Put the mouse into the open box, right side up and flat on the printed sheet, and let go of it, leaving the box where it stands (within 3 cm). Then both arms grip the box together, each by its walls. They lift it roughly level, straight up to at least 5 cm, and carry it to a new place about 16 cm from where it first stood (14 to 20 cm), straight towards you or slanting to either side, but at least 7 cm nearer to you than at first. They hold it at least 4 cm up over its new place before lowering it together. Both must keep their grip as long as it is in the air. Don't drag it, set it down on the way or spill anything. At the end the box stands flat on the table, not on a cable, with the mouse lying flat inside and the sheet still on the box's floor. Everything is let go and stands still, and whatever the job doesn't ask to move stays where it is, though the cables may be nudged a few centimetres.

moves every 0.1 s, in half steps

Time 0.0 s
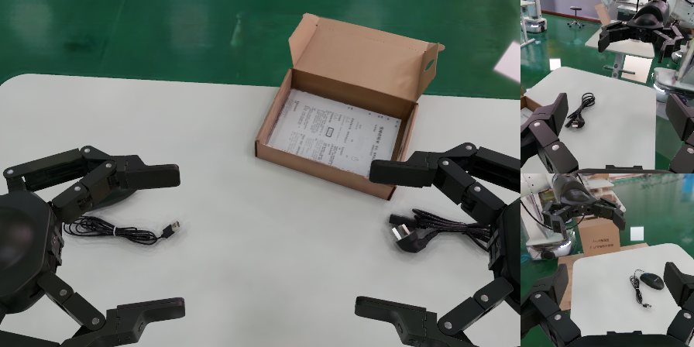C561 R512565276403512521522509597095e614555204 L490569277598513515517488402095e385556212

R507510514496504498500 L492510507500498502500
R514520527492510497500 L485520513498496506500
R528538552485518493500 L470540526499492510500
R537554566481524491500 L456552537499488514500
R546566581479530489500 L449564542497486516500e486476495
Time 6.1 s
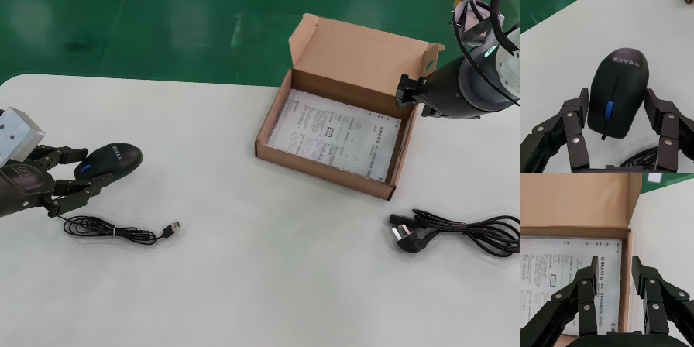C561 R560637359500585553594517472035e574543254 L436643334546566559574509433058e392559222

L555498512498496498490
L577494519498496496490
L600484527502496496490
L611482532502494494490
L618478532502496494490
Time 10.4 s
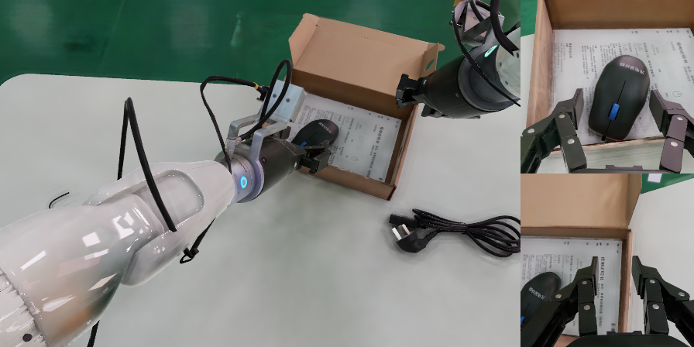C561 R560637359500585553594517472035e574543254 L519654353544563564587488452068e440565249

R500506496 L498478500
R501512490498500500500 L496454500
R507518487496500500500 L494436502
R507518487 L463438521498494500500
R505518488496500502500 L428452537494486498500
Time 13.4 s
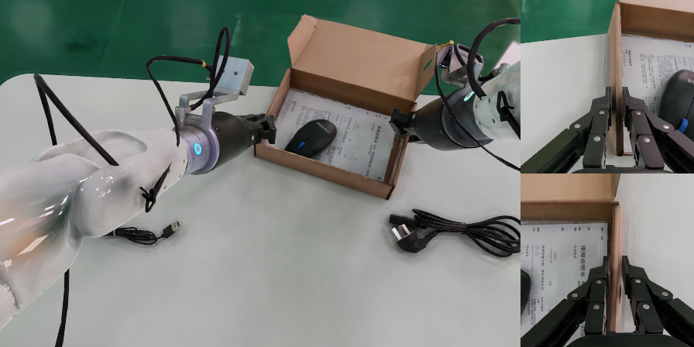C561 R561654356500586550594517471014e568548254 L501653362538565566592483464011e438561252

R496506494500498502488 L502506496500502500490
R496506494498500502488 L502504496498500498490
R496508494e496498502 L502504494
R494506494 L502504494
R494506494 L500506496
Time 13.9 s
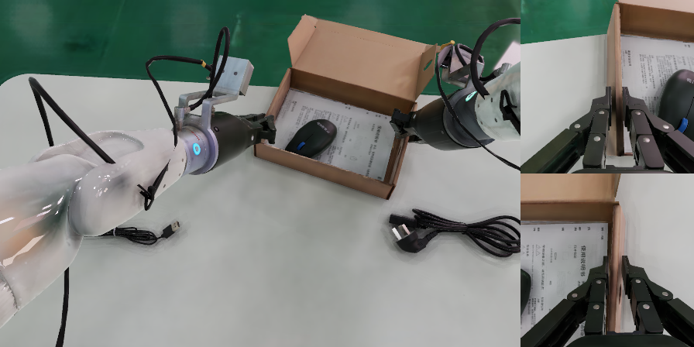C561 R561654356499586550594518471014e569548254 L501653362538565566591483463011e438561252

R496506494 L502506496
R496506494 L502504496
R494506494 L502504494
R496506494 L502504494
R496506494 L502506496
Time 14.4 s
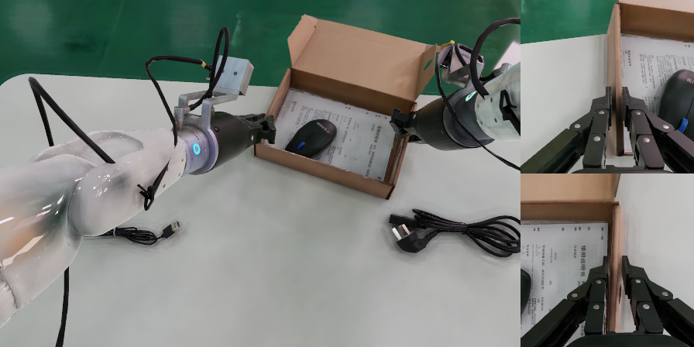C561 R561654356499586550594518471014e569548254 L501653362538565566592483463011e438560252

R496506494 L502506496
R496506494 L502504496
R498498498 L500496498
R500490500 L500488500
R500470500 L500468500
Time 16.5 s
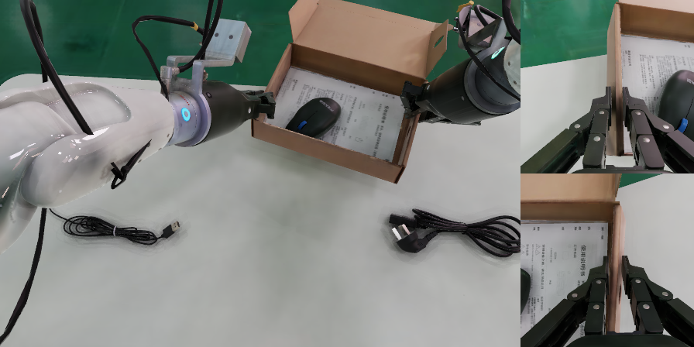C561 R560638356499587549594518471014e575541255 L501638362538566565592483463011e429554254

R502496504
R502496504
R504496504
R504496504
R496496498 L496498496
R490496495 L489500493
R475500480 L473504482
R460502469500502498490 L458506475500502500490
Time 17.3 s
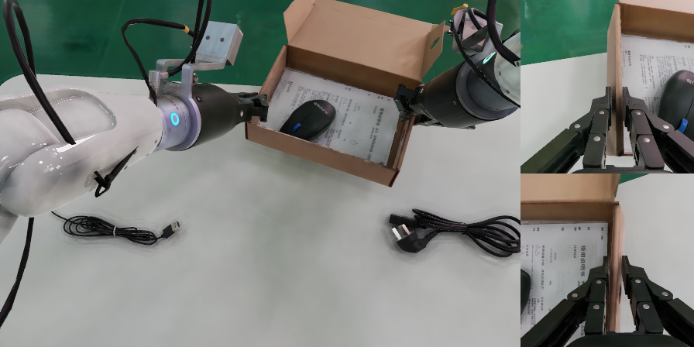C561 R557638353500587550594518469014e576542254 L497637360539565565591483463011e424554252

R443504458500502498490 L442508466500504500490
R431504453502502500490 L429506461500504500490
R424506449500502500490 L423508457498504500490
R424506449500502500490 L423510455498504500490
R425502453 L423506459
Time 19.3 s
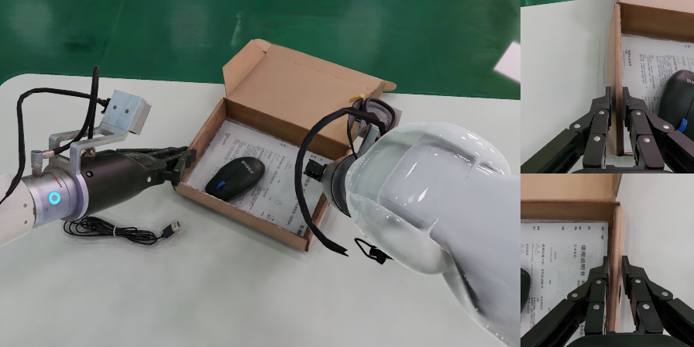C561 R528651332503587550592518464014e564561248 L469650343543566562588483456011e401555237

R500520502 L500526500
R498516502e485518489 L498522498
R498508502e485516491 L498514498
R498506500 L498512498
R500506498 L498508498
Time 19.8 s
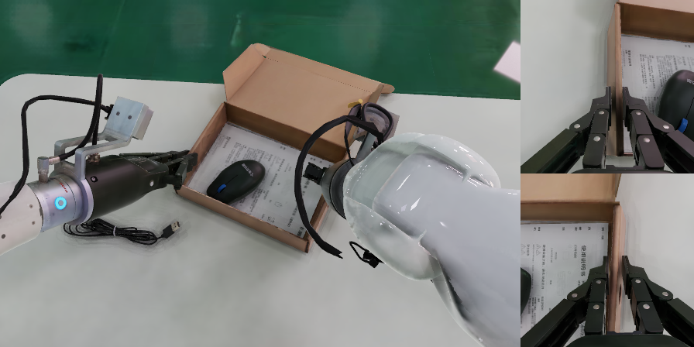C561 R528654333503586550592518464014e562563246 L469653343543565562589483457011e402558237

R500506498 L498508496
R500506498 L498506496
R500506498 L498506496
R500506498 L498506496
R500506498 L500506496
R500506498 L500506496
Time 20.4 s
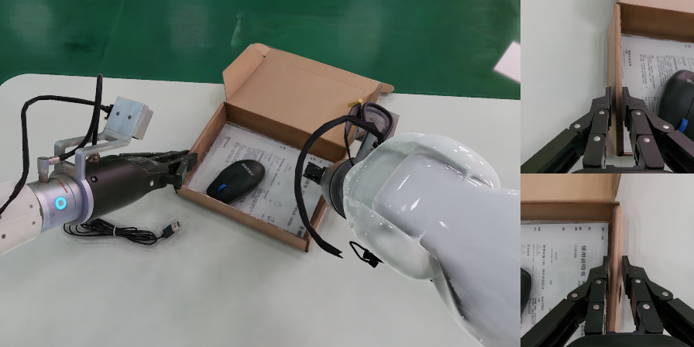C561 R528654333503586551592518464014e562564246 L469653343543565562589483457011e403558237

R500506496 L500506496
R500506496 L498506496
R500506496 L500506496
R500506496 L500506496
R500506496 L498506496
R500506496 L500506496
R500504496498500500522 L500506496500500500524
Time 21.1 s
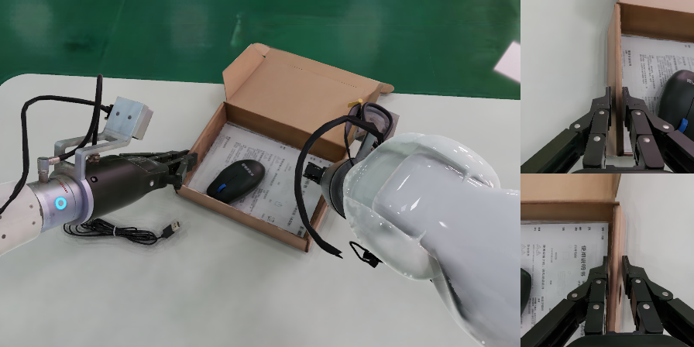C561 R528654333503586551592518464015e562564246 L469653343543565562589483457013e402558237

R500504496498500500522 L500504496500500500524
R500498498500500500517 L500500496500500502519
R500490502 L498494500500502502505
R502478502 L498476502
R506464504 L496466502
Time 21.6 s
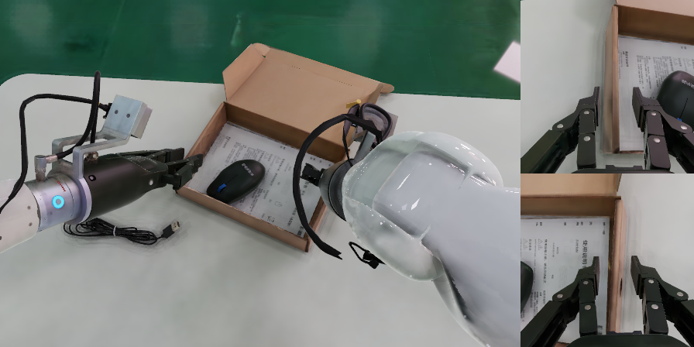C561 R527652331502587550592518465034e562563247 L469651342543565562589482457033e401556237

R504450506500502500511 L496454502502502502511
R506446506500502498511 L494450502500500502511
R507452508502502498507 L492460501500500504507
R502462506 L492468503
R500478502 L496482500
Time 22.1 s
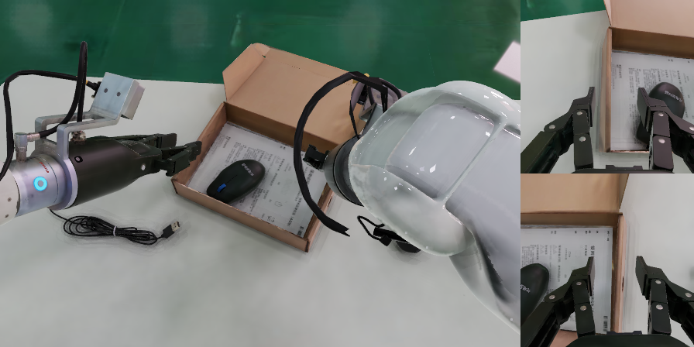C561 R528642332503587550592517464044e563558250 L469641343543566562589482457044e397550237

R502486504 L496490502
R502494504
R502496504
R502496502
R502496502
R502498504
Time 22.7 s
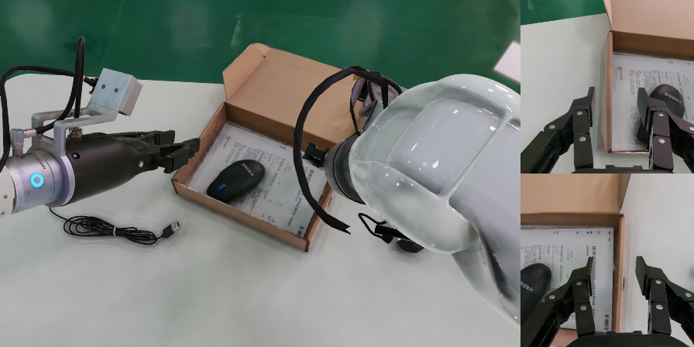C561 R528641332503587550592517464044e563558250 L469640343543566562589483457044e397550237

R502498504
R502496504
R500496504
R500496504
R500496504
R500496504
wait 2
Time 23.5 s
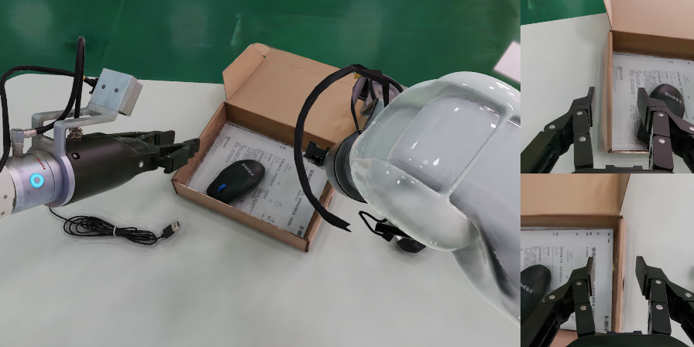C561 R528641332503587550591517463044e563558250 L469640343543566562589483457044e397550237

hold
hold
hold
hold
hold
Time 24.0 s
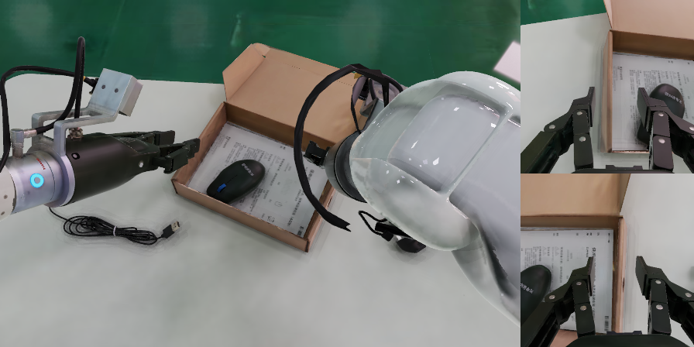C561 R528641332503587550591517463044e563557250 L469640343543566562589483457044e397550237

hold
hold
hold
hold
hold
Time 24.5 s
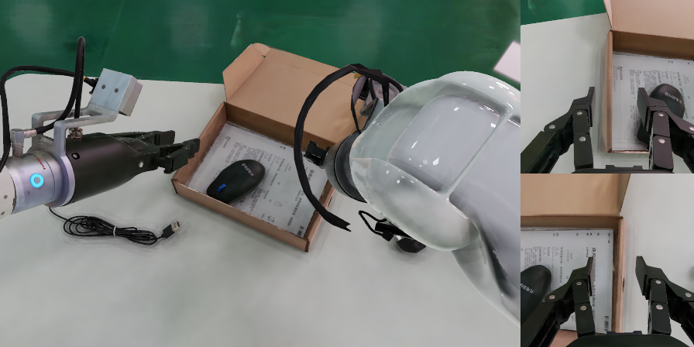C561 R528641332503587550591517463044e563557250 L469640343543566562589483457044e397550237

done
